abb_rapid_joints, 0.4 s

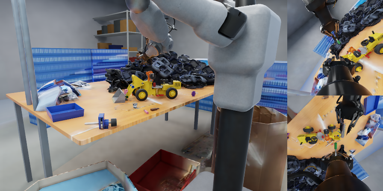R joints 74 70 -88 99 14 -21 -67, 552 -25 283, 55 -8 -83, 54 79 29, 7. L joints 116 33 -73 -135 -66 20 -38, 519 75 241, 86 -41 -32, -50 -48 -72, 26. Camera -249 853 295, 67 -71 -23, -73 -68 0
T_ROB_R: MoveAbsJ [73.8,70.2,-88.2,98.8,13.9,-21.1,-66.8], vmax, fine, tool0;
T_ROB_R: g_MoveTo 7.2;
T_ROB_L: MoveAbsJ [116.2,33.5,-73.2,-135.1,-66.4,20.5,-37.5], vmax, fine, tool0;
T_ROB_L: g_MoveTo 25.9;

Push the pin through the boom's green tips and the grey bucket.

T_ROB_R: MoveAbsJ [73.8,70.2,-88.2,98.8,13.9,-21.2,-66.7], vmax, fine, tool0;
T_ROB_R: g_MoveTo 0.0;
T_ROB_L: MoveAbsJ [114.0,32.1,-82.8,-136.4,-89.4,20.1,-37.2], vmax, fine, tool0;
T_ROB_L: g_MoveTo 26.9;
